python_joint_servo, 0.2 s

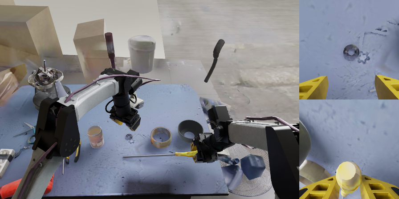R joints 11 102 59 -26 -19 89, 360 -181 47, 27 39 -88, -91 -19 -36, 22. L joints -26 143 136 -78 0 0, 451 87 80, 9 -5 -100, -45 -89 0, 53. Camera -118 -51 709, 76 6 -65, 8 -100 0
right.servo_j([0.198, 1.788, 1.032, -0.447, -0.334, 1.560])
right.gripper.move(0.022)
left.servo_j([-0.458, 2.489, 2.374, -1.355, 0.005, 0.006])
left.gripper.move(0.053)

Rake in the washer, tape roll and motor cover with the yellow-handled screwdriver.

right.servo_j([0.191, 1.822, 1.009, -0.492, -0.297, 1.540])
right.gripper.move(0.000)
left.servo_j([-0.463, 2.515, 2.396, -1.366, 0.001, -0.007])
left.gripper.move(0.052)
